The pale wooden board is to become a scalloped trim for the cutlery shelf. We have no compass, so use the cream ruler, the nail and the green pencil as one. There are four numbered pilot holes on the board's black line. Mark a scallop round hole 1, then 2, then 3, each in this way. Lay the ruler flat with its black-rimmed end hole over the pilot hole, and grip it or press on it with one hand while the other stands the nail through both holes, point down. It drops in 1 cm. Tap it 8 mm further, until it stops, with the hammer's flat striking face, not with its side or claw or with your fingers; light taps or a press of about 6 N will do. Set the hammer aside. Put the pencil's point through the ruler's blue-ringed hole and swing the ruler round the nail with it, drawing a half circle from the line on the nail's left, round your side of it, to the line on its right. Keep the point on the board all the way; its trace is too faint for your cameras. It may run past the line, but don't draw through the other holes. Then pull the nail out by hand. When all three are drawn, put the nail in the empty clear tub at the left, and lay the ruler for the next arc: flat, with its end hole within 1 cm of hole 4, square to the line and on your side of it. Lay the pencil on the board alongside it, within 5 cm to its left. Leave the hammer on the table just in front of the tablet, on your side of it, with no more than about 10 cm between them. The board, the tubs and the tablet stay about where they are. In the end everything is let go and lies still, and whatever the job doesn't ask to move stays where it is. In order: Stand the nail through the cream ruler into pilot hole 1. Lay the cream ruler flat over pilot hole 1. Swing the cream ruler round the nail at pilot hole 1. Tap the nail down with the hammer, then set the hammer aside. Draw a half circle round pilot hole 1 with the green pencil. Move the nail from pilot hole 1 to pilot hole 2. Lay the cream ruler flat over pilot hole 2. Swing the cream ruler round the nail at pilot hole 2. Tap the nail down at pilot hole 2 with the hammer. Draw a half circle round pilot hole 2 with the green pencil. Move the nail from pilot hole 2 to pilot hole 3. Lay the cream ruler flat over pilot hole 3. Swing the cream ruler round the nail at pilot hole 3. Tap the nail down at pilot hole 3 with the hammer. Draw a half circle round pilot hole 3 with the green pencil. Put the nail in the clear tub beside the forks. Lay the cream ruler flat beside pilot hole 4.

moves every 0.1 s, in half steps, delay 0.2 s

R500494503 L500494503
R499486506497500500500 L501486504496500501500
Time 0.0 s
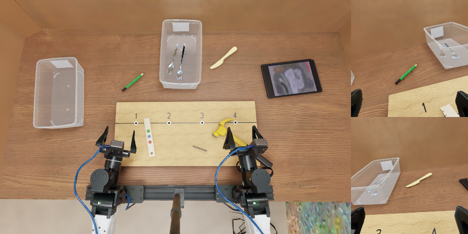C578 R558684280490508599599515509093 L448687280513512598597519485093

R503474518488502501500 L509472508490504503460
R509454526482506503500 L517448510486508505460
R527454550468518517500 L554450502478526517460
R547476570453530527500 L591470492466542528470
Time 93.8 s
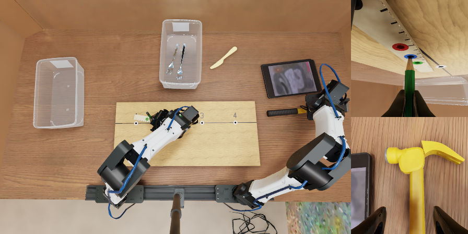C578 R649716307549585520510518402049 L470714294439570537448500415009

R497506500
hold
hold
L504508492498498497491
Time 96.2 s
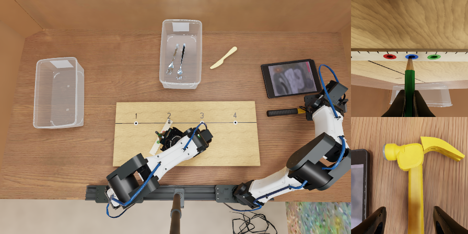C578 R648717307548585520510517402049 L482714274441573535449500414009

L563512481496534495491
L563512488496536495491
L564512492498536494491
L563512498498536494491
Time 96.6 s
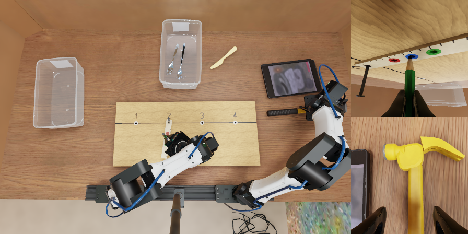C578 R648717307548585520510517402049 L488714273446572544436499423009

L564510502501534494491
L563510508501532494491
L561510512501532494491
L556512518501528494491
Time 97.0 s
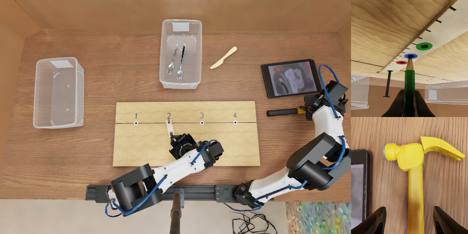C578 R648717307548585520510517402049 L495714275454571553423498436009

L551512525501526494492
L542512526499524498492
L538514524497524500492
L528514524495524504492
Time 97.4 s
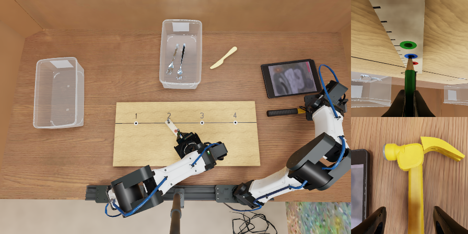C578 R648717307548585520510517402049 L503714279465571561415503447009

L522514526494522505492
L513516528492520509492
L510516530492518509492
L505518534490518507492
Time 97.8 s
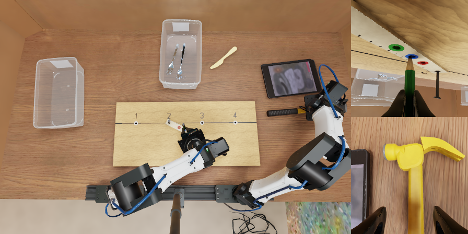C578 R648717307548585520510517402049 L507714285471571565410504456009

L504518535490516507492
L495520534492514509492
L491520532490514510492
L487516530493510510491
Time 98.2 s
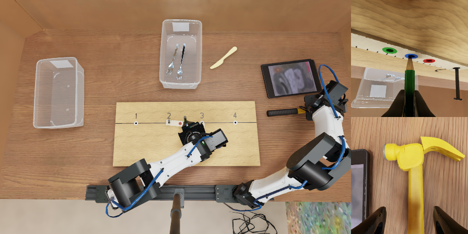C578 R648717307548585520510517402049 L508714292475571566408504461009

L485512526496508511491
L490498513503504510491
L494482502512500509491
L499476496514500509491
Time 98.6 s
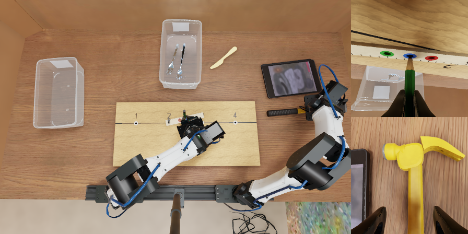C578 R648717307548585520510517402049 L507714297477571566407503464009

L496468495516498508491
L500460500507506502491
L505452506499510496491
L505454506498510494491
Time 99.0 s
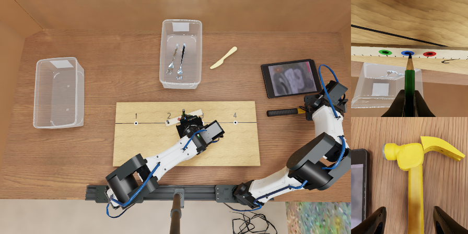C578 R648717307548585520510517402049 L506713297474569568407501464009

L505460504501508494491
L506470501502504496491
L507476500
L506474501
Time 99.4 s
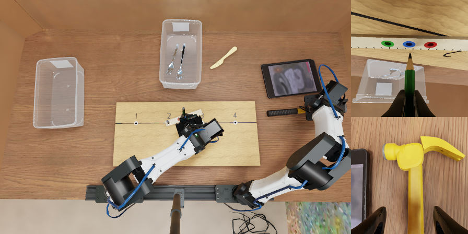C578 R648717307548585520510517402049 L506710298478571567406501467009

L506474501505502496491
L506474501505502496491
L506480501
L503490500
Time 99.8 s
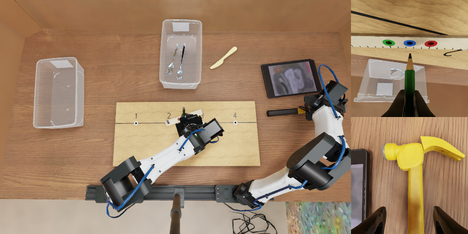C578 R648717307548585520510517402049 L506708298479571567405503468009

L501496502
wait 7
L511500504499494488491
L522502506495488476491
L550510510485472444491
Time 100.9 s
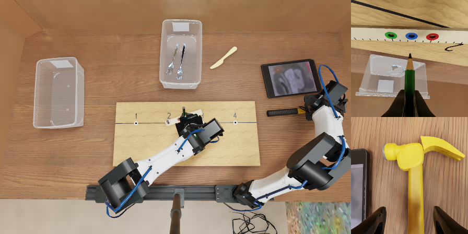C578 R648717307548585520510517402049 L506707298480570568405504468009

L574524512476458418491
L590538513463446400491
L601554512453440390491
L608564507442436389491
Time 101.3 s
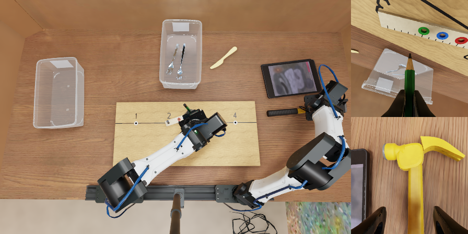C578 R648717307548585520510517402049 L515704302494577563418532453009

L611566502435436389491
L617562500426438391491
L620558497419440391491
L619556496408444397491
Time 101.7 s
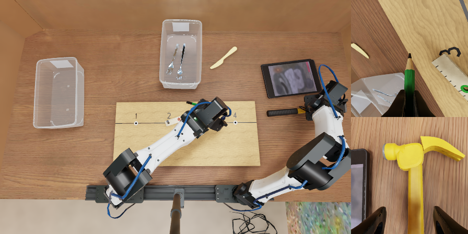C578 R648717307548585520510517402049 L530708307523584548464554424009

L617556493401450401491
L600562487409462418491
L583570481417472435491
L554576475437486459491
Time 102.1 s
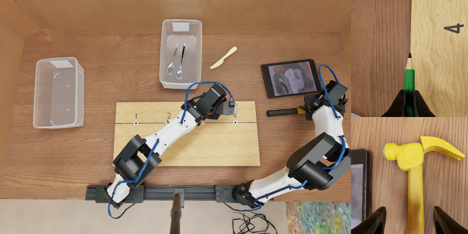C578 R648717307548585520510517402049 L548713311556577531511529405009

L532576476455494476491
R482496499497486502500 L517560480470498487491
R460492497491472504500 L508548484480500493491
R408484497483438510500 L505542486484502495514
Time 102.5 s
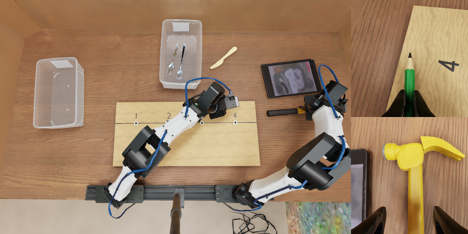C578 R648717307548585520511517402049 L554720309566572520522507403009

R366466498480410513500 L502542486486502498512
R339446505485386514500 L498528487484502499508
R328440511491372514500 L495514486483500500500
R323454507494364515500 L476480481468480501537
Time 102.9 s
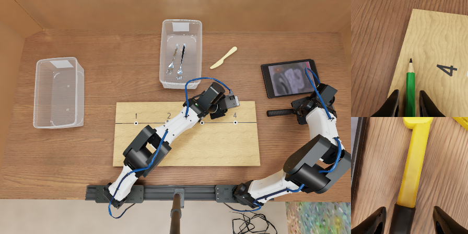C578 R630719303532592521543506410049 L555720309567572519522505403021

R318466504495358516500 L462440483457460500538
R314472502503356518500 L435410483442426499517
R314472502510356520500 L416388488434400499500
R314470499518356521500 L394406485430378500500
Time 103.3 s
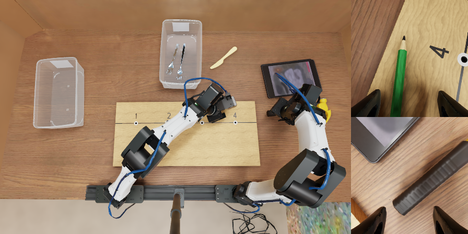C578 R602716302505596526590507457049 L547717304558580513538488408058

R313470497522358523500 L378442481425368503500
R314470494529360526500 L368478474425360506500
R314472492533360530500 L363498470428356507500
R316474488536362535500 L362508468436350508500
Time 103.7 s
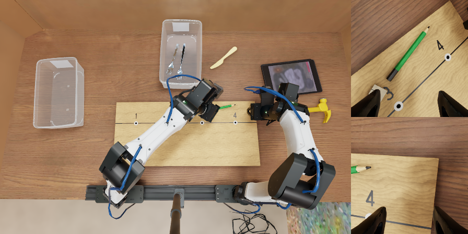C578 R574715302476595522595518526049 L530700301545587517582466455058

R315480486539364538500 L360508470442348509500
R316484490542368546500 L363520470452346509500
R315480496545370551500 L366534470457346510500
R319478498550378557500 L388554471464368512500
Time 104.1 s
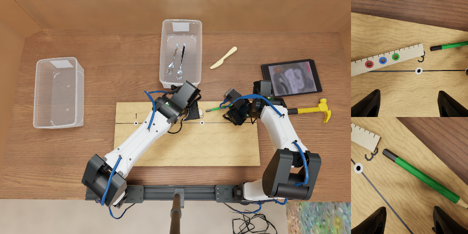C578 R546716299450587506551524583049 L507698296526595516590470531058

R322478498551384562500 L410564477470390513500
R356478498542408556500 L444582482474426515500
R387476499535428551500 L465596484475454516500
R434470505526458538500 L481614484473476518500
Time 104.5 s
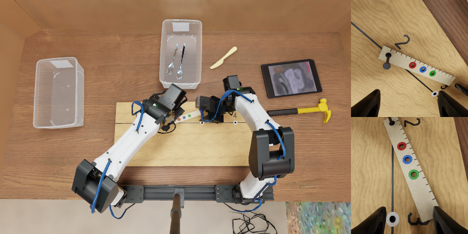C578 R522719298435575486496514599049 L494702294513598514562481576058

R463468508518478527500 L484628482470486520500
R482468509510490520500 L486608481475490516500
R484470509506496515500 L487582482481494512500
R486474508504498515500 L488556484488494507500
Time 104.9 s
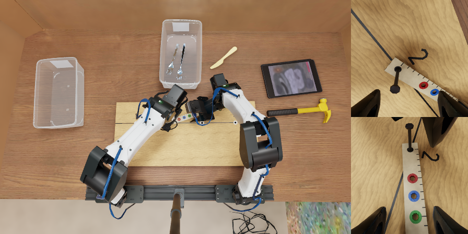C578 R513719297430568478471501596049 L492716294504600505553494585058

R488476507502498513500 L487546482488496507500
R490478507503500510500 L486544481488496507500
R494486505500500507500 L486544481488496507500
R497492502 L486544481488496507500
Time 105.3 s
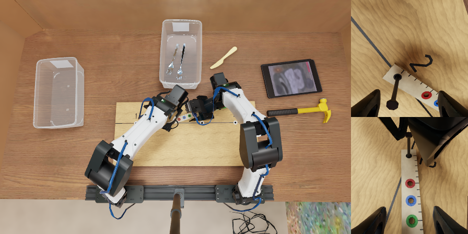C578 R511716298427565478470498595049 L492717294504600505553494585058

R500496503 L486544481488496507500
L488536484489496506500
L493520490494496502500
L498506497
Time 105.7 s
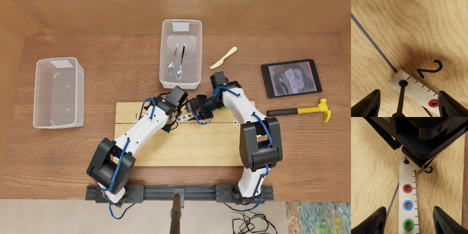C578 R511715298426563478470497595049 L491722292501600500552500586058

hold
hold
hold
hold
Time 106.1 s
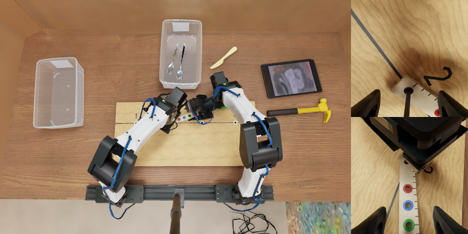C578 R511715298426563478470498595049 L490723292500600500551500586058

R500510500 L502500499500500500460
R500520500500498500500 L503500500500500500460
R500540500499496498500 L503500500500500500464
R500554500 L503500500500502500481
R502554499499496498500
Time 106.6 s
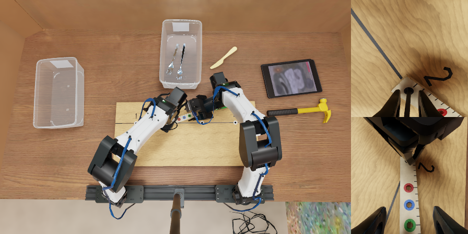C578 R511718298426563476470500595049 L490723292500600500550500586004

R502548493496496498500
R503538490495496496500 L502498499
R504530492496498498500 L503494500
R504530492496498495460 L500464500
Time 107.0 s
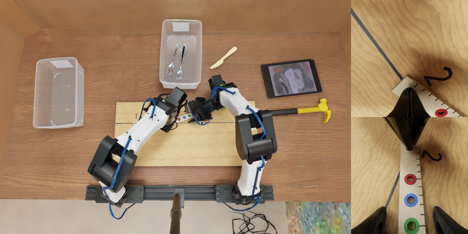C578 R511724298426562474468501595049 L490723292500600500550500586003

R506528491497498492460 L500434500
R509522488497498490472 L502402503
R508514491500498490475 L504384505
R509502496503500490475 L505400506506500495497
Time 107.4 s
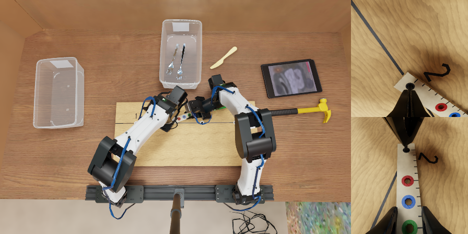C578 R510724298424560475468500595026 L490719292499600498550503586003

R509490498504500492475 L513422518513500490497
R526468488503508490490 L511446514513500490497
R542446479504518489490 L507456510510500493497
R574440455502538489490 L530460507511502492497
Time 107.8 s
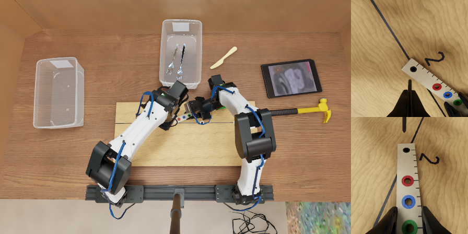C578 R510724298425561474468500595026 L489710291497600495550505586003

R599446441503556490490 L555460507510502490497
R615472424496574491490 L599466506512502489497
R621496415490584493490 L631478502510500490497
R616518411483590498490 L644496495505498494497
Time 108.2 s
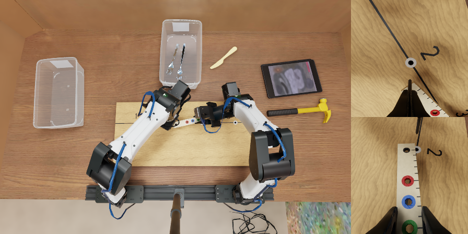C578 R522716291423563492486496599026 L493708292499600498551502586003

R609532416483592500490 L641502492504494495497
R580536433482574503490 L610496497504492495497
R556534451485556504490 L583490501504492495497
R528524471490534503490 L545486504504494495497
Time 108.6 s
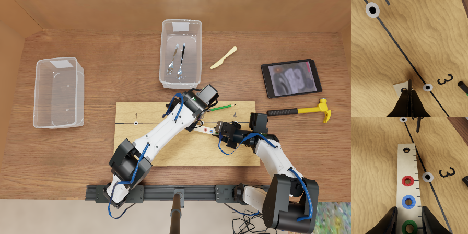C578 R542719277429564530536497593026 L518709291502600501554498584003

R514514479491520502490 L525484504504496495497
R506506488494510499490 L514484502
R504506489496508498490 L514484502
R503506490496506498490 L514484502
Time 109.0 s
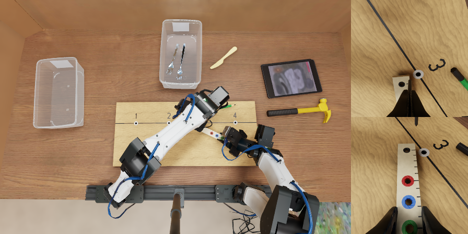C578 R546721275432564536547501588026 L522709291502600501551498586003

R503506490496506498490 L513486500
R502506493 L510490500
R502504493 L506494498
L503496498
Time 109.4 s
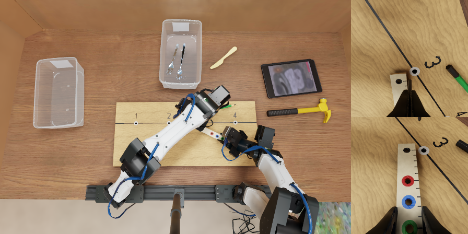C578 R546721274433565536549502587026 L523708292504600502551496586003

hold
hold
hold
R501502504501500502490
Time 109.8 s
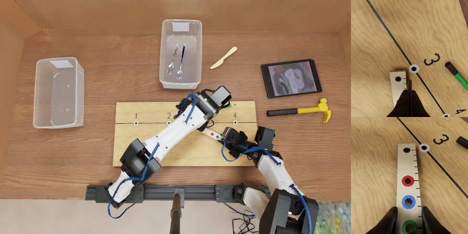C578 R546721273434565536550502587026 L524707292504600503551496586003

R500504510502500503490
R499508518503502508490 L506504501
R498514524501504512490 L508508501
R494514522500504513490 L518520504502500499497
R490514517497504512490 L525530506503500498497
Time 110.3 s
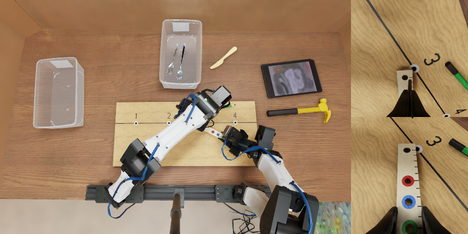C578 R547722277435564541551498586026 L524708292504600502551496586003

R489508508496502511490 L525536506
R488508501494500509490 L519536506
R488504497495498506490 L510528503
R489504496496498505490 L501520502
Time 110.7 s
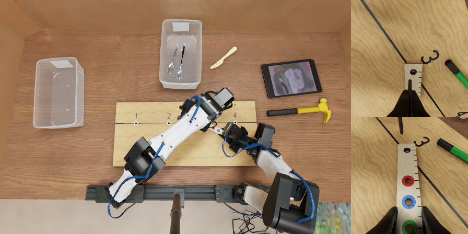C578 R548724281434562543554498584026 L528712292505600503552495586003

R489504496496498505490 L498514501
R488504494496496505490 L496512498
R491504494496496505490 L496512498
R494502495 L496512498
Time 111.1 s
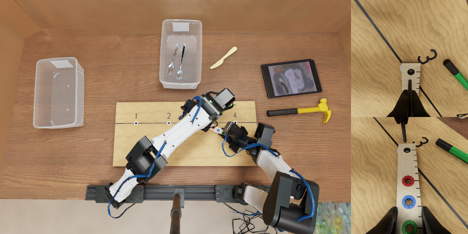C578 R547724281433561543554500584026 L529713292505600504551494586003

R496502498 L496512498
L495512496
L495512496
L496508498
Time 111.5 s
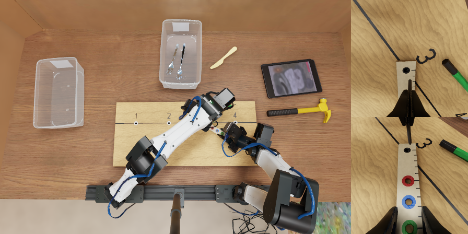C578 R546724280432560542553501585026 L529714292506600504551494586003

L497506500
hold
hold
hold
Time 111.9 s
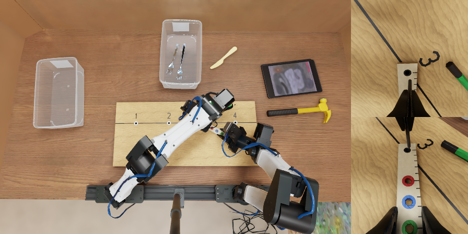C578 R546724280432560542553502585026 L528715292505600503551495586003

hold
L495500504498498501497
L492500506
L493498508
L496496508
L496494508
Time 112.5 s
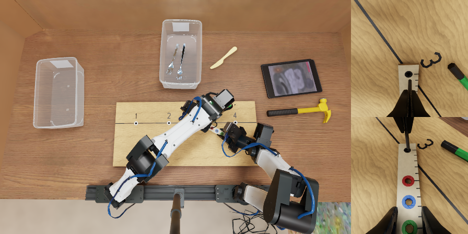C578 R546724280432560542553502585026 L528716292504600503551496586003

L497494510
L497492510
L497494510
L498492507
L500492507
L500492507
L502492506
L502494503
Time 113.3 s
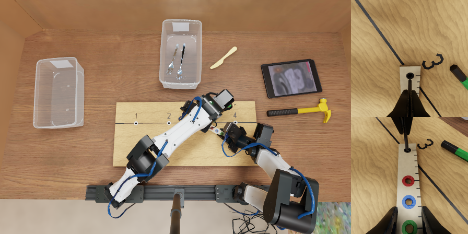C578 R546724280432560542553502585026 L528716292504600502551496586003

L501496502
L501496502
hold
hold
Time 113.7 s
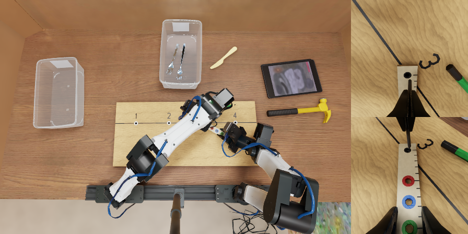C578 R546724280432560542553502585026 L528715293504600503551495586003

hold
L500498497
hold
L498504497498500501497
L498510497
L496522495496500505497
L494534492493500508497
L493544490492500509497
L494544492492500509497
L495534494495500506497
R504500502 L494530492495500506497
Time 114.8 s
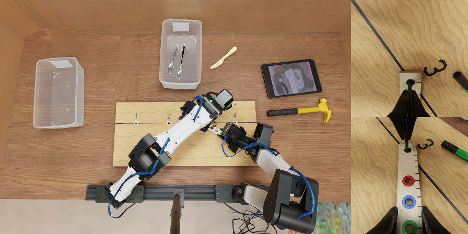C578 R546724280431560542553502585026 L527719292502600500551499586003

L496520491496502505497
R504500502 L500512490498502504497
R502500503 L502502493500502500497
R502500503 L502494496
